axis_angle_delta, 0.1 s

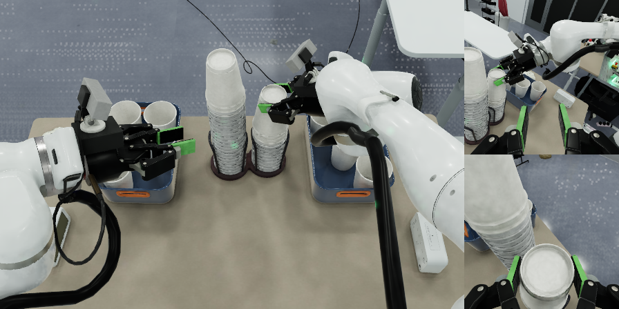R 677 -83 264, 47 72 -51, 84 -54 -1, 67. L 426 86 455, 42 -87 -26, -81 -48 33, 44. Camera 0 -4 1058, 55 1 -83, 0 -100 -2

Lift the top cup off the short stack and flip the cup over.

right position: 0.1 0.0 -1.4; rotation: 0.08 -0.99 -0.15 0.6; gripper: 6.8
left position: 0.0 0.0 0.0; rotation: -0.04 0.30 -0.95 0.1; gripper: 4.4
